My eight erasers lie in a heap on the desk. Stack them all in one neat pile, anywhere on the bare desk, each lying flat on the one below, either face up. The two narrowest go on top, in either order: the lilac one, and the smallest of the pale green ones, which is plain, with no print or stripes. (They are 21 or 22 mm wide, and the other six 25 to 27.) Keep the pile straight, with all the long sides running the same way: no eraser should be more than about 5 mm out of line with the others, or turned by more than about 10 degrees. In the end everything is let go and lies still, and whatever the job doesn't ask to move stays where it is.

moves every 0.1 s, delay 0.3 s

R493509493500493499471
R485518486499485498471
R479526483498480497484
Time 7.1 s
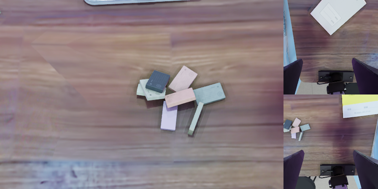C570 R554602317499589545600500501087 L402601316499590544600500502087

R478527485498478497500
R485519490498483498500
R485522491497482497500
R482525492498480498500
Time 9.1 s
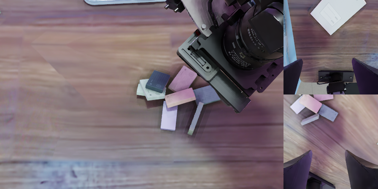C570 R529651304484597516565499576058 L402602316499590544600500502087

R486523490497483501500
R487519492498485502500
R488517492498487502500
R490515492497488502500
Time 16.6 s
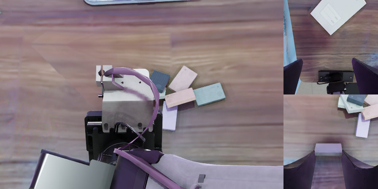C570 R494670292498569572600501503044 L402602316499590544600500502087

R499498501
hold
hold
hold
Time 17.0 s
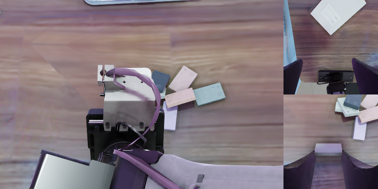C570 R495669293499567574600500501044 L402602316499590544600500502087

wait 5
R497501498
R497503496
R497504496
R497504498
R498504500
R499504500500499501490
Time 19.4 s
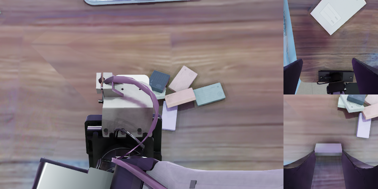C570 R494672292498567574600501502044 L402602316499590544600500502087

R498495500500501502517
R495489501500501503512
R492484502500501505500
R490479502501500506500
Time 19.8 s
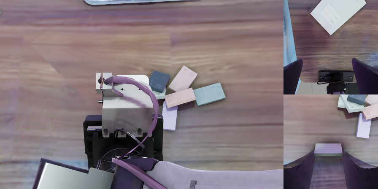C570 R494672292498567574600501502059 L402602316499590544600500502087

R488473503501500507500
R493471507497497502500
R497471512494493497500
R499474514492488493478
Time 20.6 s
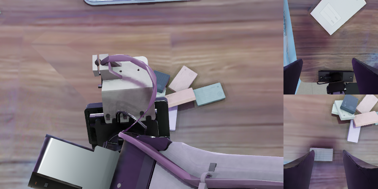C570 R498667294500573568599490511038 L402602316499590544600500502087

R501481510490479491500
R501481510491478492500
R501482511491478493500
R502488510490478492500
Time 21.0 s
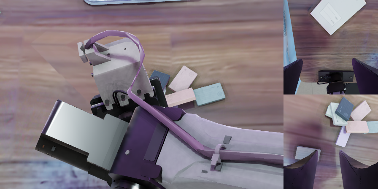C570 R502666297502581559593477529038 L402602316499590544600500502087

R503494510489478490500
R503494510488477491500
R503495511488476491500
R503495511488476492500
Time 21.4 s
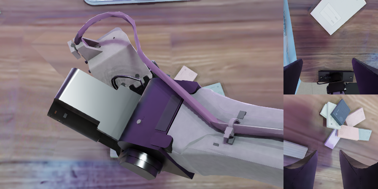C570 R507666299502587550581470550038 L402602316499590544600500502087

R503494511488475493500
R502494511489475495500
R502494511489475496500
R502494511489475496500
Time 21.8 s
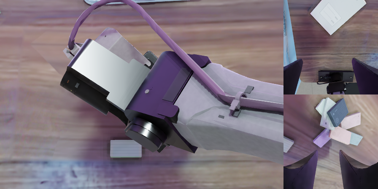C570 R511667301503592539564468570038 L402602316499590544600500502087

R502495512489475496500
R501495512489475497500
R501496512489474498500
R502496512489474499500
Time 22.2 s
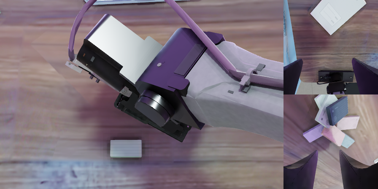C570 R515667303504596528544473586038 L402602316499590544600500502087

R502496512489474500500
R501497513489474501500
R501497513489474502500
R501498513489474502500
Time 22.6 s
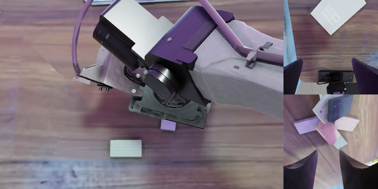C570 R520668305505598518521482596038 L402602316499590544600500502087

R500499512489474503500
R500501513489475504500
R499501512490477505500
R497499511492482505500
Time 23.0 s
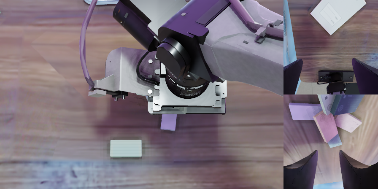C570 R524670308505600507497493600038 L402602316499590544600500502087

R492499506495487505500
R489500503498491505500
R489501500499494504500
R490503498498496503500
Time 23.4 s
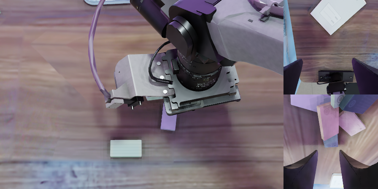C570 R526671310505600498478503597038 L402602316499590544600500502087

R492505495498497502500
R492506495498498502500
R494505494497499502500
R495504495497499502500
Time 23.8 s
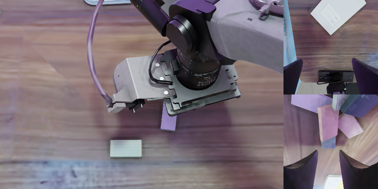C570 R525672310504600499474502596038 L402602316499590544600500502087

R495503495497499502500
R495503496497499502500
R495503496497500502500
R495503496497500502500
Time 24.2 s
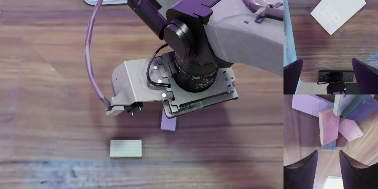C570 R525673310504600499473502596038 L402602316499590544600500502087

R496501496
R496500498
R497499499
hold
hold
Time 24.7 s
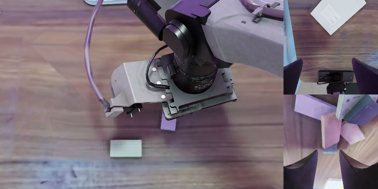C570 R524673309502600497473504596038 L402602316499590544600500502087

hold
hold
R499501502502499500500
R498503504503498499500
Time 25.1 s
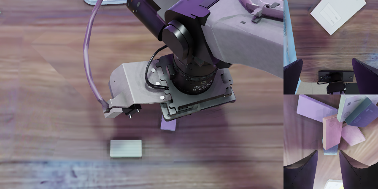C570 R524674309502600496472504596038 L402602316499590544600500502087

R500505503
R502507502
R504507501
R506507500
R507506499
R507505499
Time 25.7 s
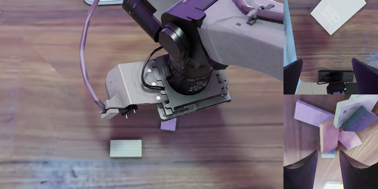C570 R522675309501600498471502596038 L402602316499590544600500502087

R506504500
R506504500
R506502500
R504501500
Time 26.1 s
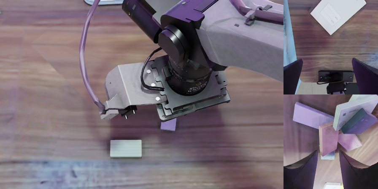C570 R522675309501600498471502596038 L402602316499590544600500502087

R502500501
hold
hold
hold
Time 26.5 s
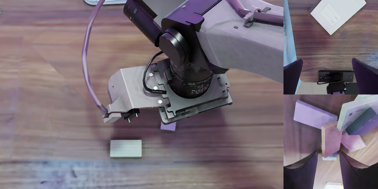C570 R523676309503600498471503596038 L402602316499590544600500502087

hold
R499497501501501501478
R498494503501501502478
R496489504502501503488
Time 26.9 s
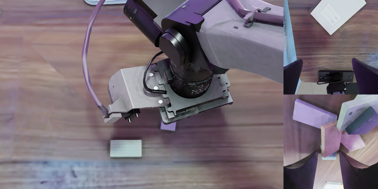C570 R523676309503600498471503596038 L402602316499590544600500502087

R494484507504501504492
R494480507504501504492
R494475508504501504492
R492465507505501505490
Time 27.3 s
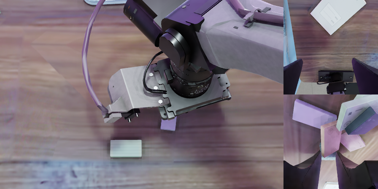C570 R523676309503600498471503596025 L402602316499590544600500502087

R489457507505501505490
R479451501505505506490
R468450494506508506490
R460465486504511504490
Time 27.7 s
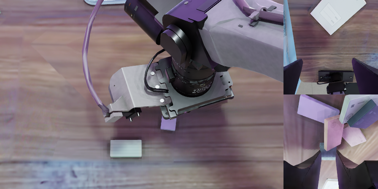C570 R524671308504600497471504596025 L402602316499590544600500502087

R459479482502513503490
R469488487501513502490
R470496485500513501490
R467497483500514501490
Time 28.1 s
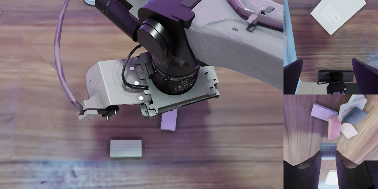C570 R514661304502600499474501597024 L402602316499590544600500502087

R468495485501512502490
R466499486501512503490
R465502486501513504490
R467503487501512504490
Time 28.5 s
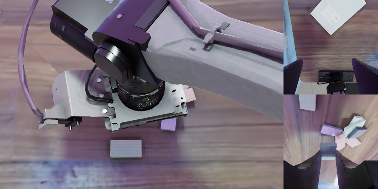C570 R505662298503600498483502598024 L402602316499590544600500502087

R470506489501511504490
R474506492501511504490
R477507493501510503490
R479505494501508503490
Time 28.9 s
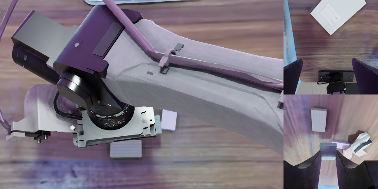C570 R497665293503600499491502600024 L402602316499590544600500502087

R481502496501507503490
R486501498501505503490
R490501499501504502490
R494501499500503501490
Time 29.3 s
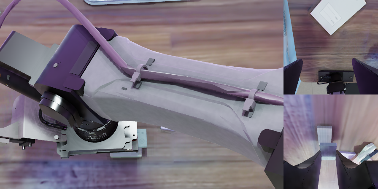C570 R493669290503600498497502600024 L402602316499590544600500502087

R497503498
R498503498
R499503498
R501504497
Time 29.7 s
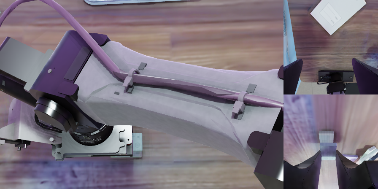C570 R492670290502600499499502600024 L402602316499590544600500502087

R500502498
R499501498
R499501498
R499501498
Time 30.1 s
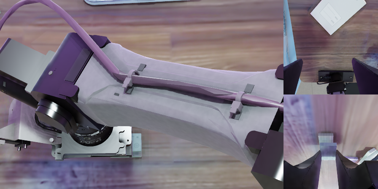C570 R492671290502600499500501600024 L402602316499590544600500502087

R499501498
R499501498
R499501498
hold
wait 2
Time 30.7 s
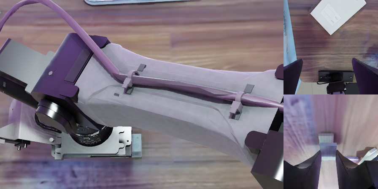C570 R492671289502600499501501600025 L402602316499590544600500502087

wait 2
R500503499499499499490
R500506498
R500505499
R500504499
R501505499
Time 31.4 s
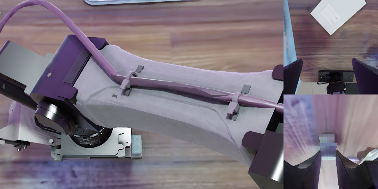C570 R492673289503600498501502600025 L402602316499590544600500502087

R501504499
R502503499
R502501499
hold
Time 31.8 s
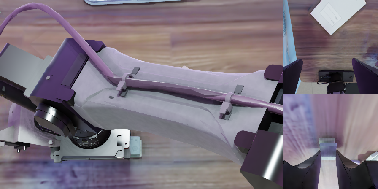C570 R491674289502600498501501600025 L402602316499590544600500502087

hold
R500498500500499500516
R498494501501499501516
R496489502501499502512
R494484503502499504500
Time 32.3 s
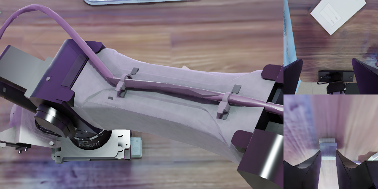C570 R492674289503600498501502600028 L402602316499590544600500502087

R493479504502499505500
R492474504503499505500
R495476507501508504500
R495479511500516504500
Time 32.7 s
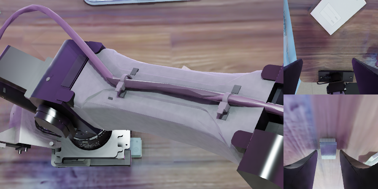C570 R492674289503600498501502600039 L402602316499590544600500502087

R496478515500523504500
R498479516499528504500
R499481517499529504500
R499483516498530503500
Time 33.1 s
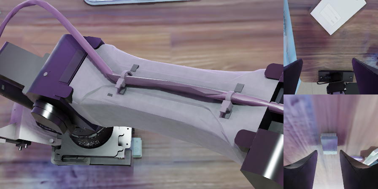C570 R493671289505600497510503599039 L402602316499590544600500502087

R500485516498530503500
R499487516499530503500
R501489516499529502500
R501489516498529502500
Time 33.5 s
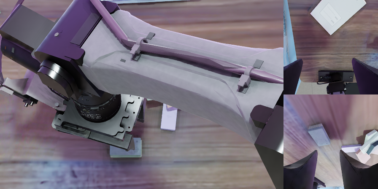C570 R495667294504600495538504592039 L402602316499590544600500502087

R501490517498529502500
R501491518499529502500
R501491518499528502500
R501491517499528501500
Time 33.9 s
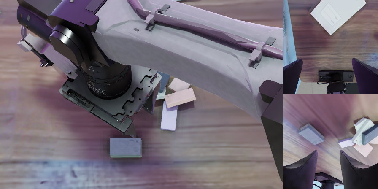C570 R498666298503600492562504578039 L402602316499590544600500502087

R501491518499528501500
R501492518499528501500
R502493519499529501500
R502493519499529501500
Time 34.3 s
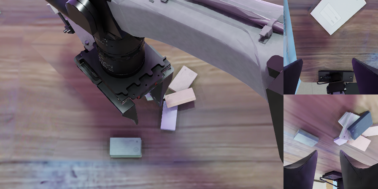C570 R500665302502599490581504559039 L402602316499590544600500502087

R502493519499529501500
R502493519499528500500
R502494519499528500500
R502495520500528500500
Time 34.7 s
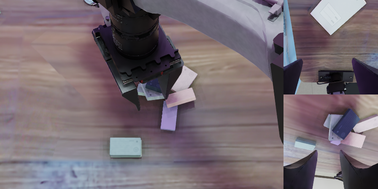C570 R503665307501599488594503534039 L402602316499590544600500502087

R503495519500529500500
R503495519500529499500
R503497519499529499500
R503498520499528499500
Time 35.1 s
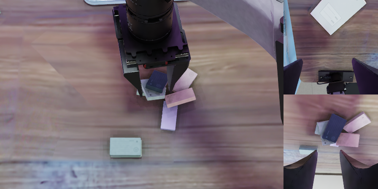C570 R505665311501599486600500508039 L402602316499590544600500502087

R504501518499527499500
R505503515499524499500
R504503513500521499500
R503503509499516499500
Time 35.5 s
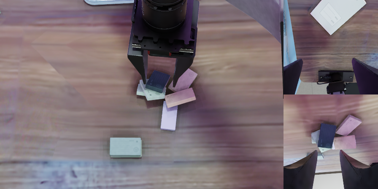C570 R507667314501599484598496481039 L402602316499590544600500502087

R500503505499509499500
R498504501500504499500
R496503499
R496503499501500500500
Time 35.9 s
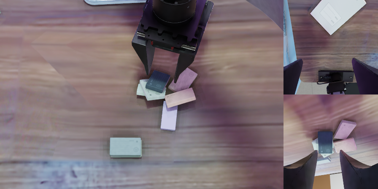C570 R508668316500599484594494466039 L402602316499590544600500502087

R498503497
R499502498
hold
hold
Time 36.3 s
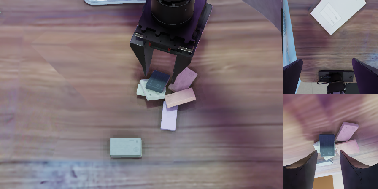C570 R507669316500599484594495465039 L402602316499590544600500502087

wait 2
R499503499
R499506499500499500500
R499505499
R499505498
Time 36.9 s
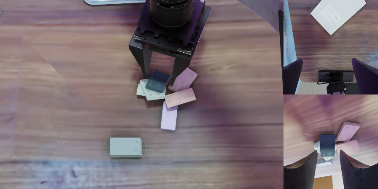C570 R507670316500599484594494465039 L402602316499590544600500502087

R500506499
R500506499
R500506498500499500500
R500504498
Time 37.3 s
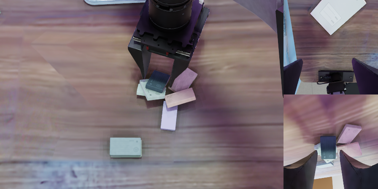C570 R507671316500599485594495465039 L402602316499590544600500502087

R500502498
hold
hold
hold
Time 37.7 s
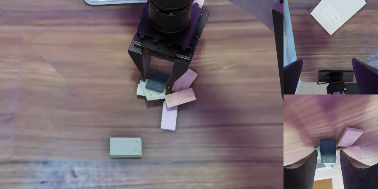C570 R507673316500599484594495466039 L402602316499590544600500502087

R499497501501500501477
R498493502502500501477
R497488504503500502487
R496482505504500503491
R496478506504500503491
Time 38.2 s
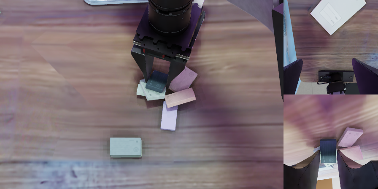C570 R507673316500599485594495466026 L402602316499590544600500502087

R495473508505500504492
R493468508506492508490
R491464508507484512490
R492465504507478513490
R492468500507475514490
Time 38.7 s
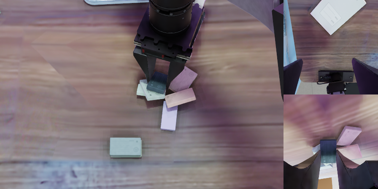C570 R507672315500599484594494467026 L402602316499590544600500502087

R491470497507473514490
R491472493507472513490
R492476490507472513490
R492478488507472513490
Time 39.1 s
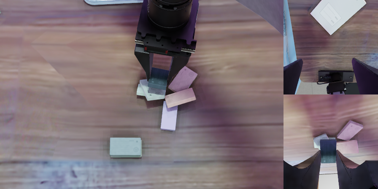C570 R506667315494599486599505487026 L402602316499590544600500502087

R492480487507472512490
R492480487508472512490
R491482487508472512490
R492483486508472512490
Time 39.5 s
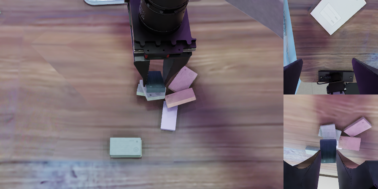C570 R503664312487598489598515514026 L402602316499590544600500502087

R491484486508472512490
R492485486509472512490
R491485486510473512490
R492486486510473511490
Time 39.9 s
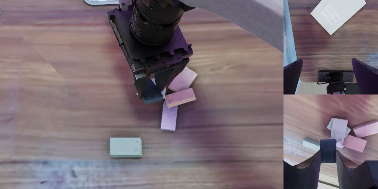C570 R501663307481598490589522541026 L402602316499590544600500502087

R491486486510473511490
R491488486510473511490
R492488486510473511490
R492489486511473511490
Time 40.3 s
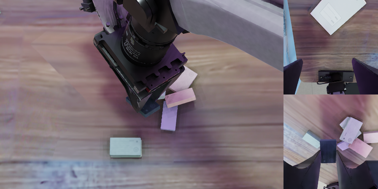C570 R498662302474596492573525564026 L402602316499590544600500502087

R491489486511474511490
R491490486512474511490
R491491486512474510490
R492491486512474510490
